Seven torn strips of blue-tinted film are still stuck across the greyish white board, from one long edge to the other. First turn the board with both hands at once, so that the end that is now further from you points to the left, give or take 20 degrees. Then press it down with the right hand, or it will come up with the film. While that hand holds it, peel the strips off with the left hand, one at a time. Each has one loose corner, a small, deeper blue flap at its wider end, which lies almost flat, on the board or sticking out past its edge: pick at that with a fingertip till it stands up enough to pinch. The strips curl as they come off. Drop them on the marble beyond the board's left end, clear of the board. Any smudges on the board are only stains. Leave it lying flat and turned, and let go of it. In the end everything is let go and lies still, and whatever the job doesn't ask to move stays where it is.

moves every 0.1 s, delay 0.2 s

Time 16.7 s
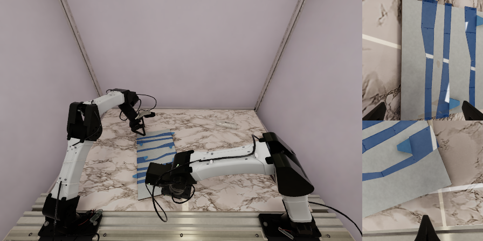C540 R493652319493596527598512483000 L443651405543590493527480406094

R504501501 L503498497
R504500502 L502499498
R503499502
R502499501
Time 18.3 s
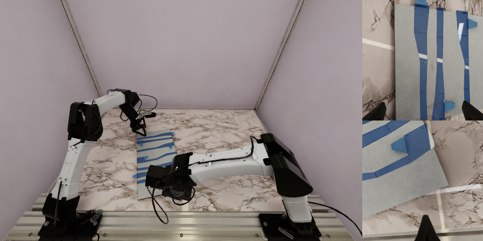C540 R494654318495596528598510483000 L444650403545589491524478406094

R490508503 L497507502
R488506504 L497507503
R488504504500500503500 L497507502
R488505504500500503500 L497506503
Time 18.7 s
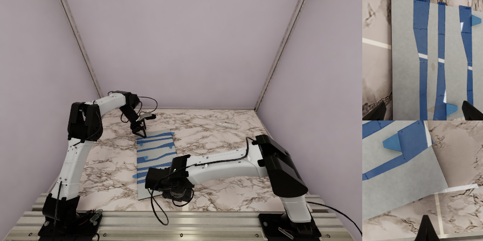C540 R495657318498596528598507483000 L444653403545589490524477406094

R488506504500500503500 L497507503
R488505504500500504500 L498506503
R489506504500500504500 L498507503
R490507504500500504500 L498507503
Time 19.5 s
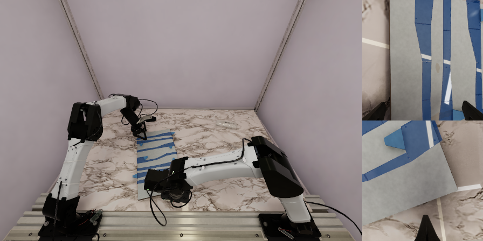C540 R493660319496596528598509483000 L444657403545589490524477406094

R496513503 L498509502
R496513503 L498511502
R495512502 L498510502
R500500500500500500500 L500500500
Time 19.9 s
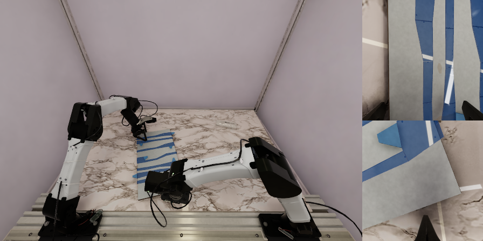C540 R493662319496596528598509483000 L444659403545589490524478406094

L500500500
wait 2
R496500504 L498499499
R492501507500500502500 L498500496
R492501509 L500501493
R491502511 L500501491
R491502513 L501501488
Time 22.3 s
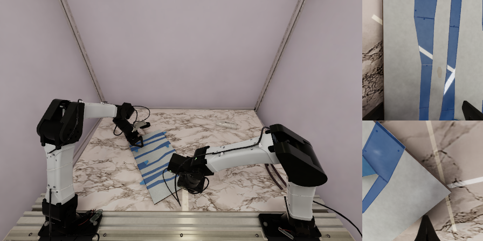C540 R508662330490598520594515469000 L437660390535594506557484420095

R506497533500504511500 L495508448485479506500
R505498535499504511500 L497507447485478505500
R504499537499504511500 L498506446484478505500
R503498538499504511500 L500508445484478504500
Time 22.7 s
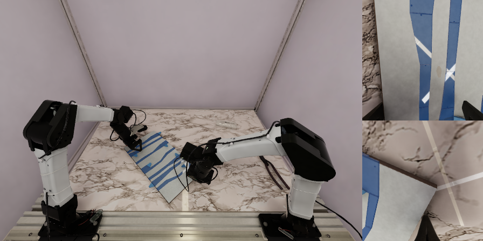C540 R516663338489598516590517460000 L435660382529595507571483432095

R501498538499504511500 L503508445484478503500
R499496538499504511500 L504507445484478501500
R496497537499503511500 L504506446484478501500
R491499536498502511500 L505507447485478500500
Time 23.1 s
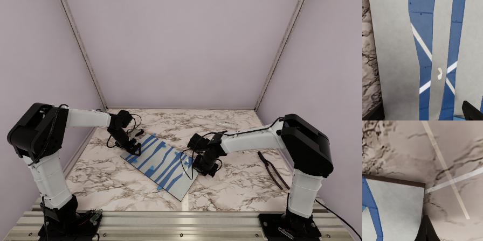C540 R522663346487598511586517451000 L434660372524597507584483448095

R488496537498502510500 L505505449485478500500
R486496539498503510500 L507504450486479499500
R484495540499503510500 L509504452486479498500
R481497540499503511500 L510502455488480497500
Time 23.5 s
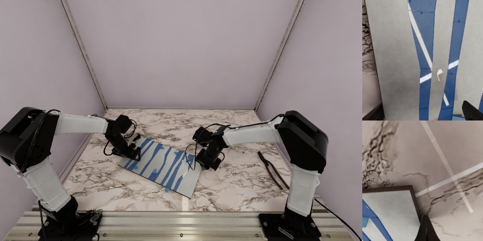C540 R526663352486599506582515445000 L434660362521598506592482465095

R478496539500502511500 L511502458488481496500
R476496538500502511500 L511500462490482496500
R475495535500501511500 L512501467491483495500
R474495529501500512500 L512502474493487495500
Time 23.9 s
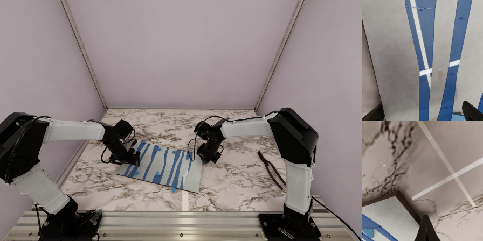C540 R528663360487599502578512438000 L435660353519598504597482482095

R473497525501499512500 L512501478494488495500
R473497523501499512500 L512503482495489495500
R474497523501499511500 L512503483496490495500
R474497521501499511500 L511501485496492495500
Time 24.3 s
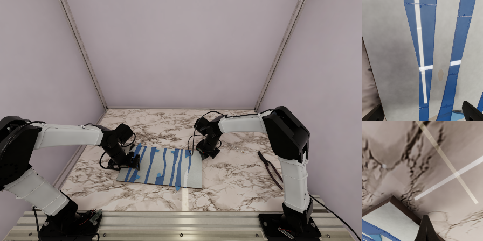C540 R527663365487599501575510435000 L436660347518598502598482495095

R474497520501499512500 L511500487497493495500
R474496520501499512500 L512501488497493494500
R473496521501499512500 L512501487498493494500
R473496519501499512500 L512500489498494494500
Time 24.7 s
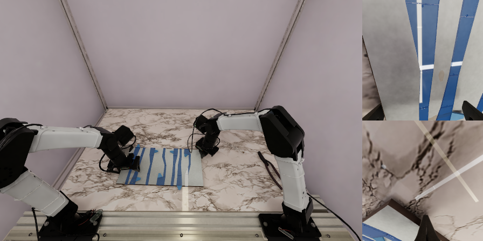C540 R527663368487599499574509434000 L436660344518598502598482501095

R474496515501498511500 L511500492498495494500
R475497512501498511500 L510499495499496495500
R476497511502498511500 L510499496499497495500
R476497510502498512500 L510499496500498495500
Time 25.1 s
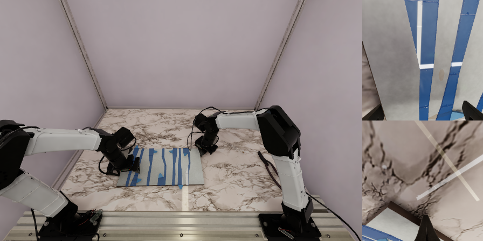C540 R526663371487599499573509433000 L437660342518598501598482506095

R500500500500500500500 L500500500500500500500
hold
hold
hold
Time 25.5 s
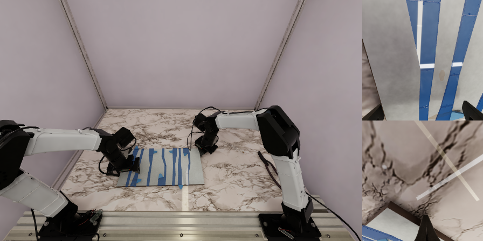C540 R526663371487599499573509433000 L437660342518598501598482507095

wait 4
R502485500 L496492500500502500500
R505469499 L492484500500504500500
R495464489501500499500 L492473502500510500500
R484461481502499499500 L494464506502516500500
R482465480503499499500 L496467508503515500500
R478471475504500498500 L496478508502516501500
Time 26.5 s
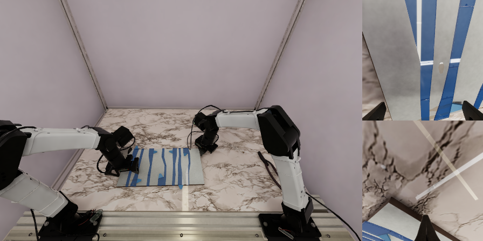C540 R525660370488599498574507433000 L436657341519598498598481502095

R479476475504502497500 L494488508501516502500
R477479473505503496500 L494492512501517502500
R482479481505503498500 L495495512501513502500
R481479482505503498500 L496496513501514502492
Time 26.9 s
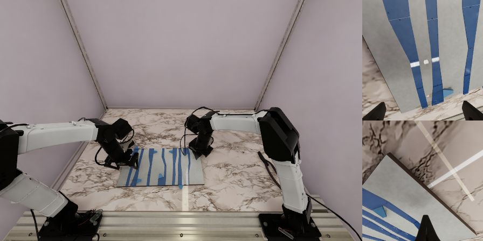C540 R517656360490600498577506436000 L437651344520598496597479487095

R481481481505504497500 L496496514501516502492
R477481479506504496500 L497495517501517501495
R478491478505503496500 L496495520502521501500
R483503479503503495500 L496495522502524501500
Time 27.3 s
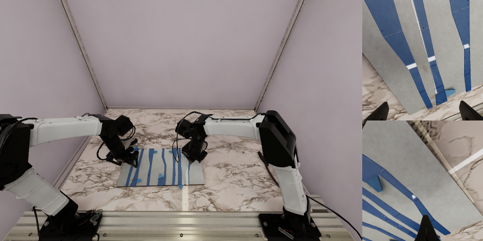C540 R511654353492600500577506437000 L437650346519598494595480475088

R497515491502504495500 L496494524501527502493
R503519500502505495500 L496495524501529502493
R506512506502504497500 L495495522501529502492
R506508505502503498500 L493495520501529502500
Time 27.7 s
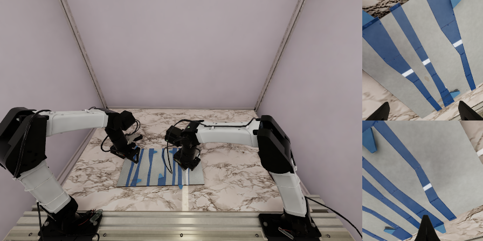C540 R502654344494600503578507438000 L438649354518598490586479454083

R507506505501503498500 L492495521500529502494
R507505504501503497500 L492495522500530503500
R507504504501503497500 L491495521500530504493
R507503504501502497500 L490495520500530504495
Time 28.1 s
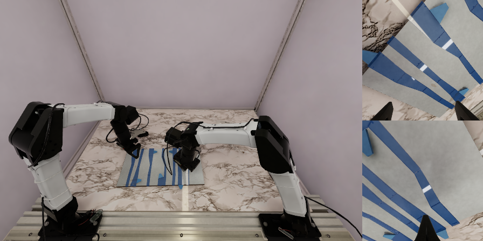C540 R502656345494600504578507437000 L439648362517598486570478432076

R507503503501502497500 L488495519501530505494
R506503502 L487495520500530505500
R506502502 L487496520500530505494
R504502501 L487496520500530505500
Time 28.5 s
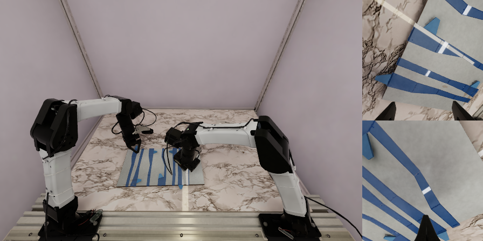C540 R503656345495600505577507436000 L440647369514598483549479415069

R503501501 L486496519500529505494
L485496518499529506500
L485502515499525506495
L485508510499521506500
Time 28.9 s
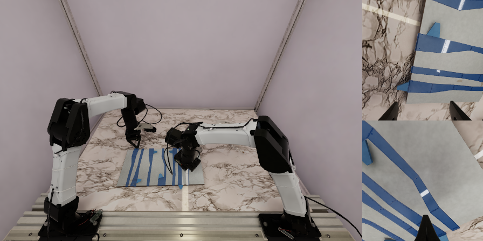C540 R503657346496600506576507436000 L440646377509598482524480405062

L485509503498514506500
L486509501499509506500
L488508502500505505500
L488508502500503505500
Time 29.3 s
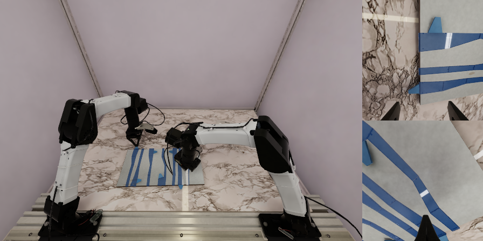C540 R503657346496600506576507436000 L440649380505598480506479402059

L489511502500502505500
L489513502500501505500
L488515501500501505500
L488516500500500505500
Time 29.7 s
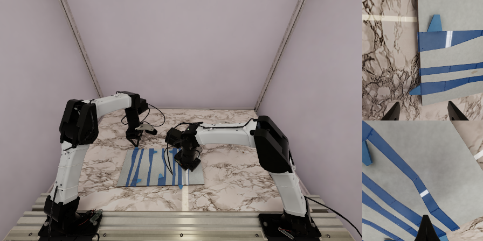C540 R503657346496600506576507436000 L439650381504598480503480402059

L488513500500500505500
L489510501500500505500
L489507502500500505500
L488506501500500505500
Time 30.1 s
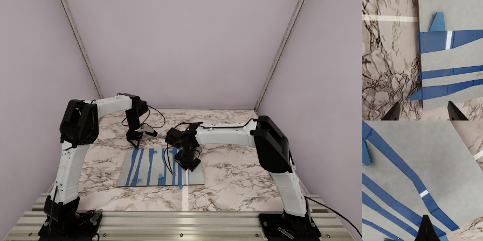C540 R503657346496600505576506436000 L439652380504598480502480402059

L488506501500500505500
L488506501500500505500
L490505500500500505500
L493504499499500504500
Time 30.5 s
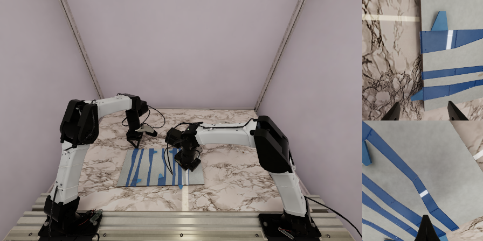C540 R504657346496600505576506436000 L439653381503598480503480402059

L496503499
L499501499
hold
L500498499
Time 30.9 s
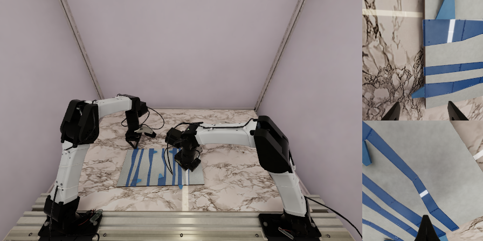C540 R504657346496600505576506436000 L436654381500598480503480402059

L501498498
L501498499
L501498499
L501498499
L501498499
L501498499
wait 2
